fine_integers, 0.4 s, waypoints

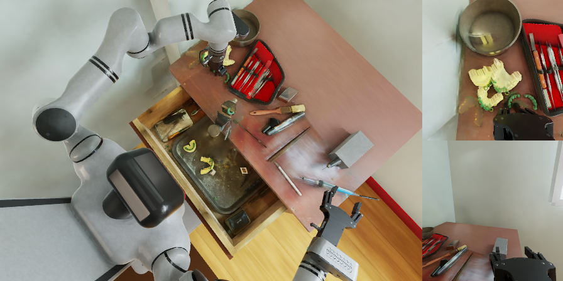R 424 -342 179, 94 21 -26, 23 -97 3, 64. L 454 228 18, 5 11 -99, 10 -99 -10, 20. Camera 162 -106 842, 13 16 -98, 77 -64 0
42356,-34171,17929,-23862,-3052,-18314,6420,45372,22783,1816,-30287,-1518,-898,1997

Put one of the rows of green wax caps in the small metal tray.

42356,-34171,17929,-23862,-3052,-18314,6420,45394,22904,794,-30342,-1482,-846,1296
